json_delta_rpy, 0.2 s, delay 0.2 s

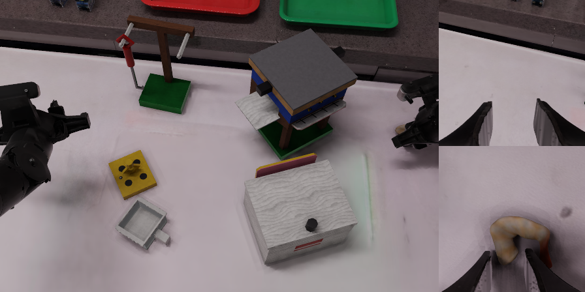R 502 -314 16, 27 16 -95, 49 -87 -1, 26. L 392 353 156, 82 27 -50, 31 -95 0, 34. Camera 2 15 752, 51 6 -86, 11 -99 0

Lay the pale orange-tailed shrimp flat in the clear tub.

{"right": {"position": {"x": -0.4, "y": -1.4, "z": -0.4}, "rotation": {"roll": 0.0, "pitch": 0.1, "yaw": -0.2}}}
